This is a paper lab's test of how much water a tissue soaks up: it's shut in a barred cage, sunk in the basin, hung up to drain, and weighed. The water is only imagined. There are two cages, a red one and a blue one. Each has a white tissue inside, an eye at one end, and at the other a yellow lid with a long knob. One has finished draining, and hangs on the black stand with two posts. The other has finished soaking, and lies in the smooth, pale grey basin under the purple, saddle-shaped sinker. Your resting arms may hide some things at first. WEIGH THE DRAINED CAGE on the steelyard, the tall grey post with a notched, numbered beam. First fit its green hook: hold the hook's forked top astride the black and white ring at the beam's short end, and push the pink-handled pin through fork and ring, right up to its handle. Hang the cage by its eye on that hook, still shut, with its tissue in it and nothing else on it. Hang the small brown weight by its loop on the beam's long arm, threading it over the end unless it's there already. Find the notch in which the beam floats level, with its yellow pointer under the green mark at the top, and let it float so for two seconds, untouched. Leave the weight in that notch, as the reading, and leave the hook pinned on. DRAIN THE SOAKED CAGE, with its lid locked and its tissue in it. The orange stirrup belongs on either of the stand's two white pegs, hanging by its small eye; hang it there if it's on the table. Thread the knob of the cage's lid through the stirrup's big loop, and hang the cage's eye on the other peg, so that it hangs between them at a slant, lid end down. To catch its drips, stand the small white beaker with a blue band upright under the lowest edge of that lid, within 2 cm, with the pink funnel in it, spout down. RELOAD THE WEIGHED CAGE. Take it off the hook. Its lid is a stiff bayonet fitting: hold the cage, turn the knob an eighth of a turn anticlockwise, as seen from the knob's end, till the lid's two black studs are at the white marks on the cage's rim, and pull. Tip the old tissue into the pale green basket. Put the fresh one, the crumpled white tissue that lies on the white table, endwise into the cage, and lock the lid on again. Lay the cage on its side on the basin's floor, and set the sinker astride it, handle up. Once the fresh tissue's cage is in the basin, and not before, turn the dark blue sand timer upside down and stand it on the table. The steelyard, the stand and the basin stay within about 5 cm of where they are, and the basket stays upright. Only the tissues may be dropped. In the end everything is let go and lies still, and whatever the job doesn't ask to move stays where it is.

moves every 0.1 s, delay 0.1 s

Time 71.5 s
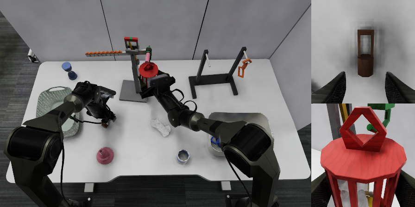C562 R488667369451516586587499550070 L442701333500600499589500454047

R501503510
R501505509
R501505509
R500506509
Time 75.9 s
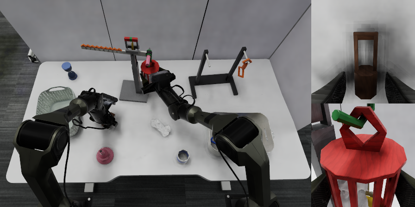C562 R489674377451516586587499549070 L441714332500600500588500453045

L501502501501500499492
L501501501501500499494
L501500501500500500460
L500501500500500500461
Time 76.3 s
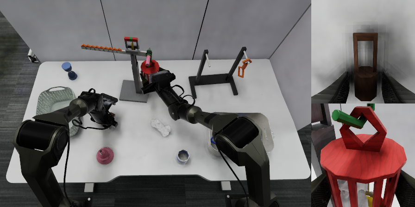C562 R489674377451516586587499549070 L441714333501600501588500453024

L500500500500500500476
L500500500500500500476
L500500500500500500476
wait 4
R500500500500501500514 L500486500
R500500500500501500513 L500472501501500500490
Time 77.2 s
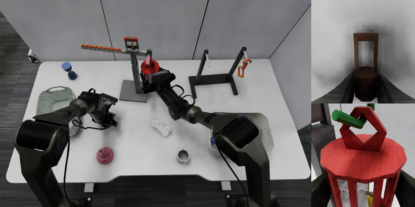C562 R489674377451516586587499549071 L441714333501600500588500453024

R500500500500501500510 L500470508509503500490
L500472516517505500490
R503498493 L499479521523508500490
R507497485500499500500 L499485522525509500490
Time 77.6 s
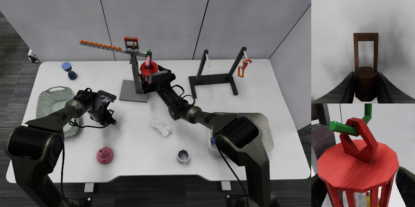C562 R490675377452517586587499549081 L441707335502599512587505451024

R512495473500499500506 L502485520524510500490
R516493466499499500506 L504484519523510499490
R513492468 L504485515519508500490
R502489467495495499500 L506482514519509500490
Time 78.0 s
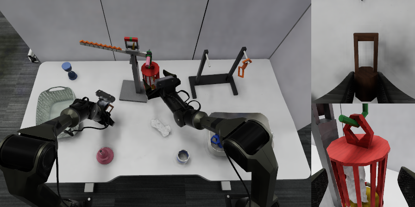C562 R495673368452518586587499549086 L441705340504594534582516446024

R492486464491492498500 L507480513520509499490
R489489469490492497500 L507481511517508499490
R483491468487490495500 L509479510519509499490
R479493466484488493500 L511476509521510499490
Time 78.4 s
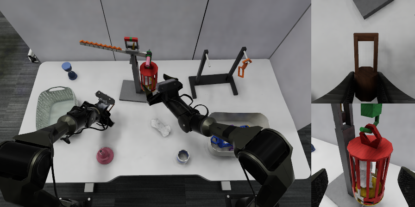C562 R493667358447526581584502555086 L442701342508587549579525443024

R482496473487491494500 L510479508517508499490
R480491473487490494500 L512475507518508498490
R478487471485489494500 L514472505520509497490
R483489476488491495500 L512476503517508498490
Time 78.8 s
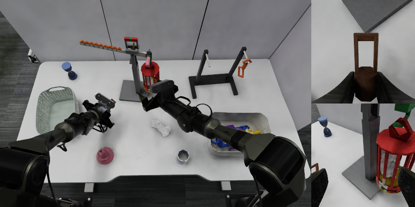C562 R486664348440543567576507564086 L445696343515575564573535441024

R482488474487491495500 L514473502518508497490
R479487470485490494500 L516470499520510496490
R483490475488491495500 L514473500516508497490
R483489475487489495500 L516470497518509496490
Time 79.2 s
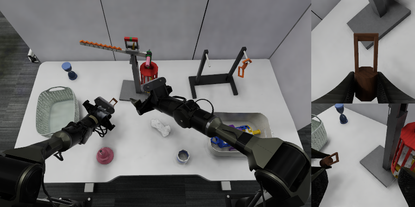C562 R481661341437554556571511569086 L448691342522565573569542442024

R481489475485488494500 L518467493520510495490
R480490476484485493482 L520463489523512495490
R481495480485485493482 L520462488522512495490
R486503484487487494491 L517467489518510496490
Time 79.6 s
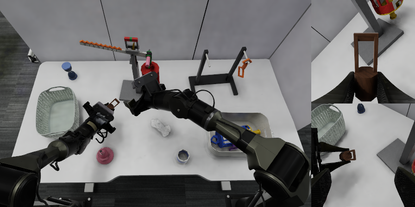C562 R476655335434564539562518576070 L452683339532549581567549444024

R490506490488489494478 L515471490515508496490
R492506494490490495478 L513476491513507496490
R494504496492491496490 L511478491511506497490
R495504497493492497500 L510480492510506497490
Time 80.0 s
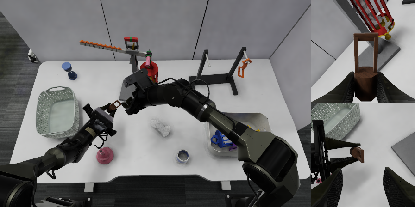C562 R472655332434570525554523581048 L455677336538538584565554446024

R496504497494493497500 L509481493509505498490
R497504497494495497500 L508484495507504498490
R495503497493493497481 L506487497506503499490
R494503497491491496481 L506489498504502499490
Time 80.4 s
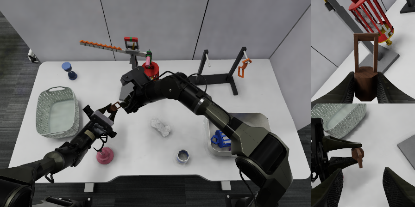C562 R470655332434573516549526583035 L456675335541533585564556447024

R493503496490489496491 L505490499504502499490
R496504496493492497500 L504490499503502499490
R499504496495495498500 L503491500503502498490
R500504497497497498500 L503492500503501498490
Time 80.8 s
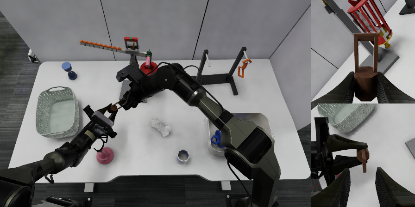C562 R469655332435576507544530585030 L457674335542532585563556447024

R500503498498498499500 L503493500
R501503498 L502495500
R501504498 L500497500
R501503499
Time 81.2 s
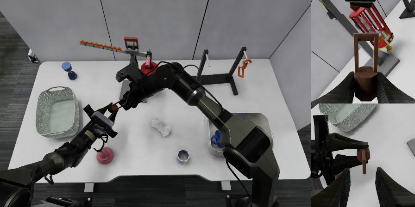C562 R469655332435576506543530585030 L458672334543530585563557448024

R500503499
hold
hold
hold
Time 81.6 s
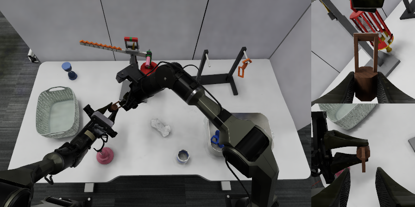C562 R469656331436576505543531585030 L458672335543530585564557448024

hold
hold
hold
hold
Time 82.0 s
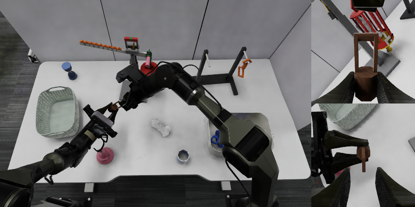C562 R469656331435576505543531585030 L458672335543530585564557448025

hold
hold
hold
hold
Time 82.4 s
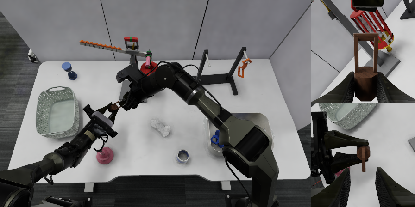C562 R469656331435576505543531585030 L458672335543530585564557448025

hold
hold
hold
hold
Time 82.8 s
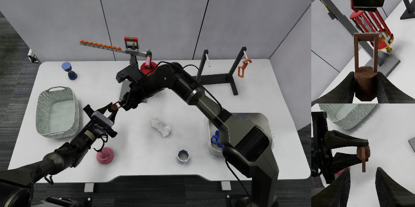C562 R469656331435576505543531585030 L458672335543530585564557448025

hold
hold
hold
hold
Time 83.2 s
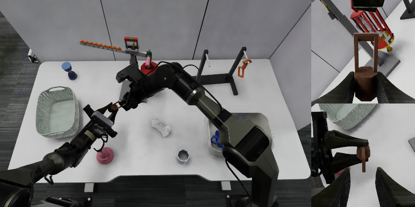C562 R469656331435576505543531585030 L458672335543530585564557448025

hold
hold
hold
hold
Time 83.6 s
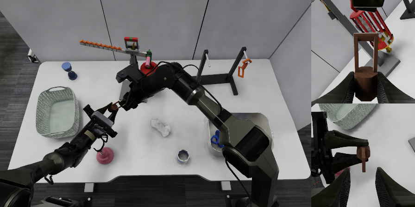C562 R469656331435576505543531585030 L458672335543530585564557448025

hold
hold
hold
hold
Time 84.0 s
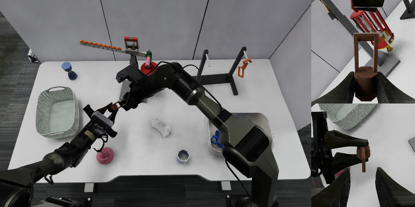C562 R469656331435576505543531585030 L458672335543530585564557448025

hold
hold
hold
hold
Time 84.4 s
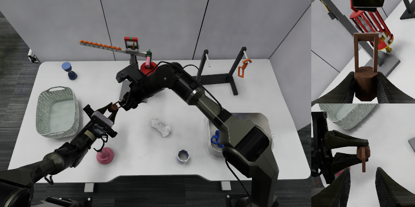C562 R469656331435576505543531585030 L458672335543530585564557448025

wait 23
R496505501
R492510502
R489514503
R488514503500501499500
R487512501
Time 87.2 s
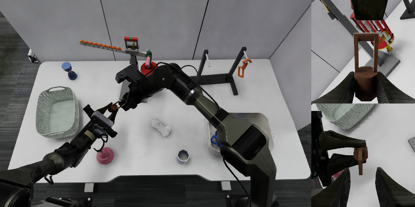C562 R467660333436577505544531584030 L458672335543530585564557448025

R490507499
R492506500
R493507502
R493508502
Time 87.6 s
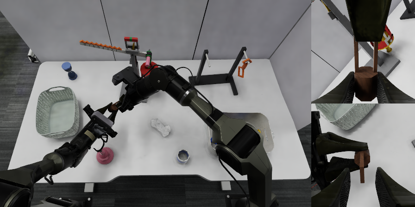C562 R465662332436577504543532584030 L458672335543530585564557448025

R492509502
R493507501
R495505500
R497503500
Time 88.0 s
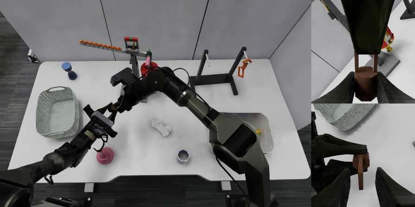C562 R463664333436577504544532584030 L458672335543530585564557448025

R498502501501501500493
R498503500500501499493
R498503500500500499492
R498503500500500499495
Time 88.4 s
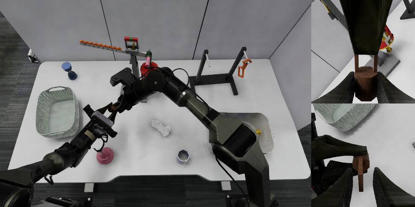C562 R463664333436577505544531584021 L458672335543530585564557448025

R499502500500500500478
R500500499500500500480
R500500501500500500494
R501501502
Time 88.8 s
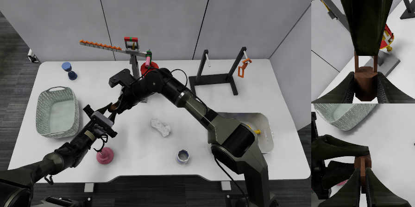C562 R462664332436577504543531585004 L457672334543530585564556448024

R501500502
R501500502
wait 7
L501500500500501501522
L501500500500501501522
L501500500500500500517
hold
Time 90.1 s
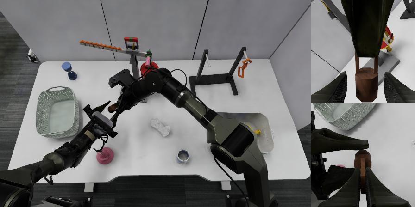C562 R462665332436577504544532584004 L458672334543530585564557448045

R500498500
R500498500
hold
L498502501497498502500
L498504501494495503500
